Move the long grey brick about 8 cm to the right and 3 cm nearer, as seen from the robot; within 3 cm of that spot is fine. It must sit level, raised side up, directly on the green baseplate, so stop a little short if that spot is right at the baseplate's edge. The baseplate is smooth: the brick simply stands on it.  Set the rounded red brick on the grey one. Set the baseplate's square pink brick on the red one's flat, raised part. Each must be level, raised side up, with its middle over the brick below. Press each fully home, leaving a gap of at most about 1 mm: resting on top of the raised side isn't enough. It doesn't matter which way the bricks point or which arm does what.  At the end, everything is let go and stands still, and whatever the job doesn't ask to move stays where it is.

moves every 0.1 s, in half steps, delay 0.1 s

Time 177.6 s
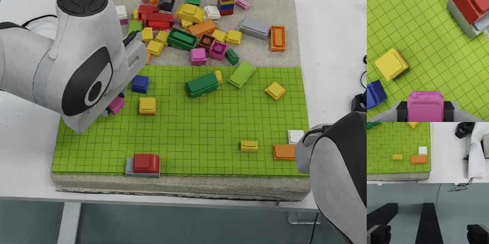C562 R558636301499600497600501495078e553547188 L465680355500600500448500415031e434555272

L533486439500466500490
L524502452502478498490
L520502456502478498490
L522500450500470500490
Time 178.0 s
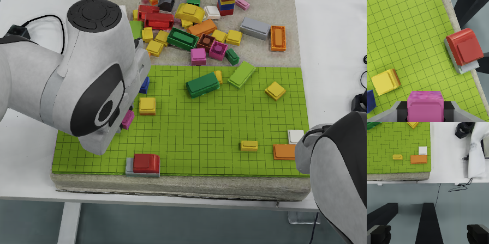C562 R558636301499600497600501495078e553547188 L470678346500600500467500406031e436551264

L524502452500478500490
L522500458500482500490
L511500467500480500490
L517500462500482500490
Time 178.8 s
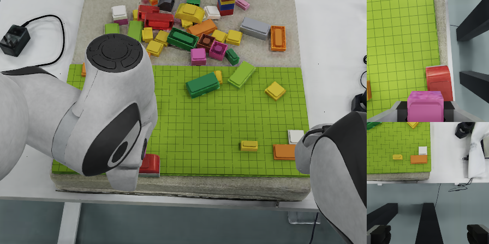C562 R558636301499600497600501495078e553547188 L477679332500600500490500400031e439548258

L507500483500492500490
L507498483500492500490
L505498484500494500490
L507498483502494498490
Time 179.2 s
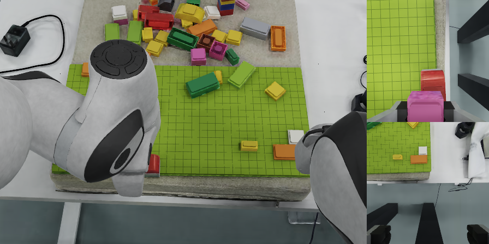C562 R558636301499600497600501495078e553547188 L479680329499600500495500400031e440547257

L505500486502494498490
L501498492
hold
hold
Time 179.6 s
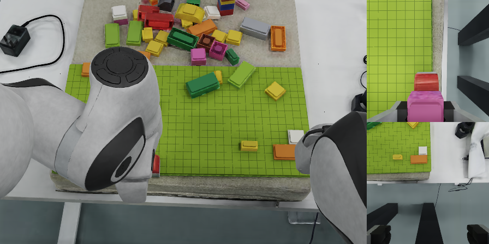C562 R558636301499600497600501495078e553547188 L480680328500600500498500400031e440547256

hold
hold
L498504496
L496510496
L498512498
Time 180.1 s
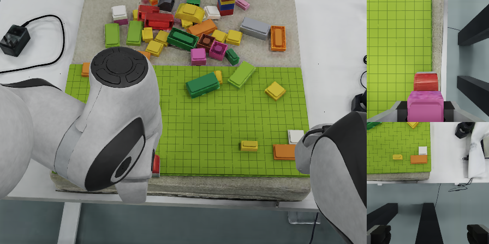C562 R558636301499600497600501495078e553547188 L479680327500600500498500400031e440547256

L498512502
L500510502
L500508502
L500508504
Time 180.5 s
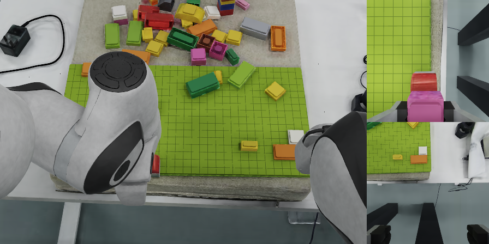C562 R558636301499600497600501495078e553547188 L479682327500600500498500400031e440547257

L501508506
L501508506
L500510504
L500512502
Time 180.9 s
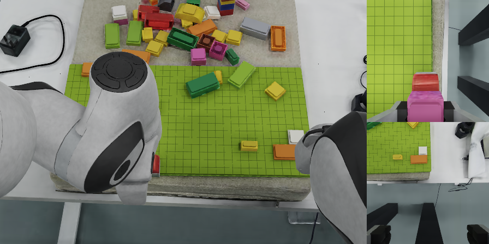C562 R558636301499600497600501495078e553547188 L479682327500600500498500400031e440548258

L502512502
L500506502
L500502500
hold
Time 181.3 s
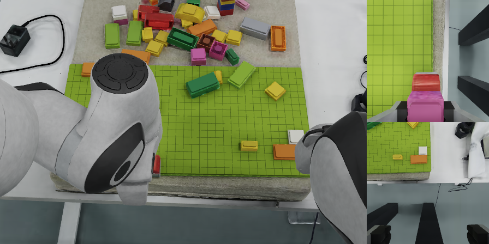C562 R558636301499600497600501495078e553547188 L479683327500600500498500400031e440548259

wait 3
L498500500500500502525
L498500500500500502525
L498498500500500500525
L500496502500500500505
L500470502
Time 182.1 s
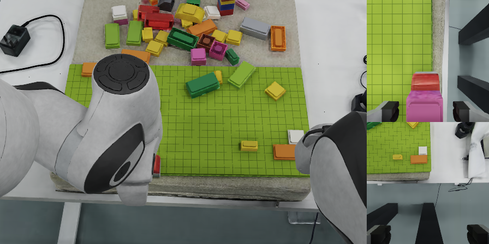C562 R558636301499600497600501495078e553547188 L479683327500600500498500400057e440547257

L500446502
L500422500
L500422498
L498436498
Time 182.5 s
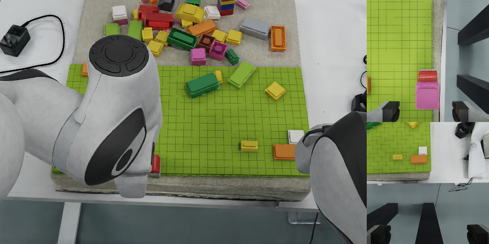C562 R558636301499600497600501495078e553547188 L480672328499600501498501400055e439545249

L498448500
L500476500
L500494500
hold
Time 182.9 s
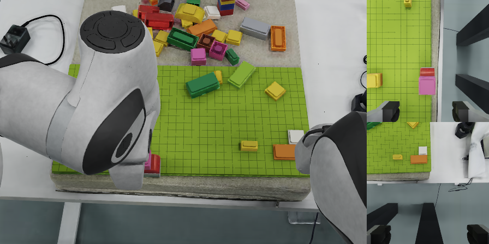C562 R558636301499600497600501495078e553547188 L479663327499600500498500400055e439542241

hold
hold
hold
hold
hold
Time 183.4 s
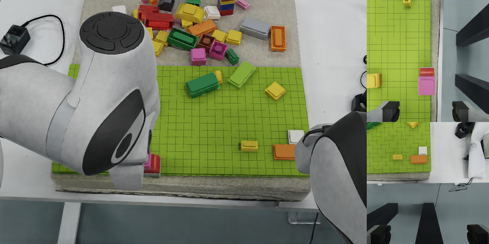C562 R558636301499600497600501495078e553547188 L479663327499600500498500400055e439543242

hold
hold
hold
hold
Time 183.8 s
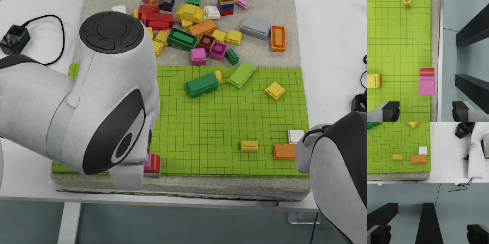C562 R558636301499600497600501495078e553547188 L479663328500600500498500400055e439543242

hold
hold
hold
hold
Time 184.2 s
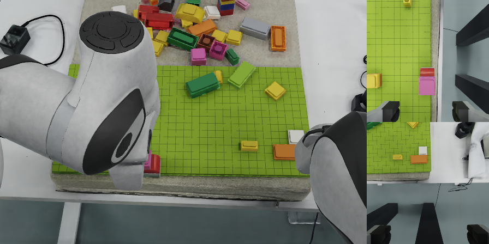C562 R558636301499600497600501495078e553547188 L479663328500600500498500400055e439543242

done
